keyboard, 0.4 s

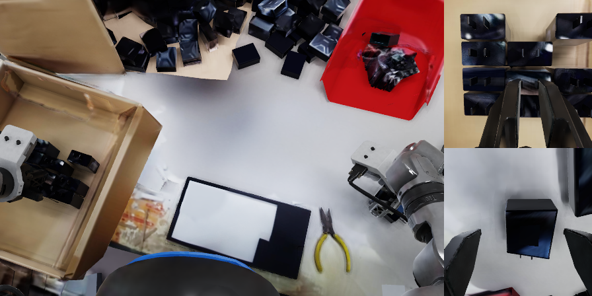R 309 712 150, 6 99 -11, 70 4 72, 71. L -332 676 186, 13 91 39, 95 0 -32, 14. Camera 753, 0 94 33, 100 0 0

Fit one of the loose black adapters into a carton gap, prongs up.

R> d1 f4 L> z12
